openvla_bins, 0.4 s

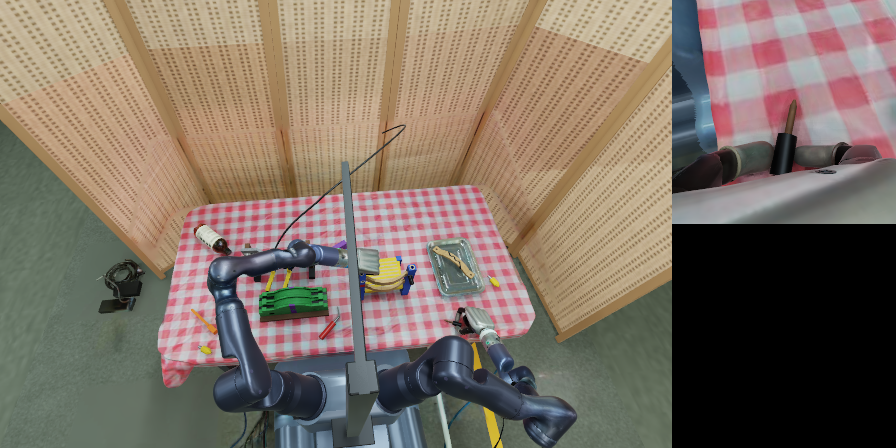R 440 365 1277, -62 36 70, 16 -82 56, 14, tips -9 94 113, -27 109 145, -30 76 98, -43 78 82, -58 81 72. L 87 170 1185, -10 57 81, 99 -5 16, 26, tips -3 91 117, 15 113 147, 17 78 90, 32 83 76, 51 85 69. Camera 1282, -2 -56 -83

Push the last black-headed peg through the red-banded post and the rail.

128 123 122 127 127 128 0 128 128 128 128 128 128 128 128 128 128 128 128 128 128 128 128 128 128 128 128 128 0 128 128 128 128 128 128 128 128 128 128 128 128 128 128 128
